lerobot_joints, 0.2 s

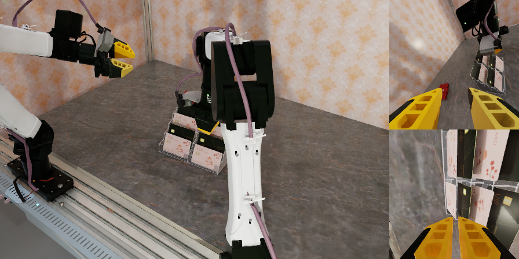R joints 41 122 109 -75 -4 -54, 312 -19 113, -1 7 -100, 100 9 -1, 7. L joints 23 63 39 -4 68 57, 307 245 242, 61 -76 -20, -74 -47 -48, 39. Camera -310 -408 617, 68 47 -57, 58 -82 0
{"right_j1.pos": 41.1, "right_j2.pos": 122.1, "right_j3.pos": 109.4, "right_j4.pos": -74.9, "right_j5.pos": -3.6, "right_j6.pos": -53.9, "right_grip.pos": 8, "left_j1.pos": 22.5, "left_j2.pos": 63.4, "left_j3.pos": 38.7, "left_j4.pos": -4.3, "left_j5.pos": 67.5, "left_j6.pos": 56.9, "left_grip.pos": 41}

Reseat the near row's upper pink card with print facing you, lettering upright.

{"right_j1.pos": 42.2, "right_j2.pos": 115.1, "right_j3.pos": 104.1, "right_j4.pos": -63.2, "right_j5.pos": 6.1, "right_j6.pos": -52.9, "right_grip.pos": 7, "left_j1.pos": 22.5, "left_j2.pos": 63.4, "left_j3.pos": 38.7, "left_j4.pos": -4.3, "left_j5.pos": 67.5, "left_j6.pos": 56.9, "left_grip.pos": 43}
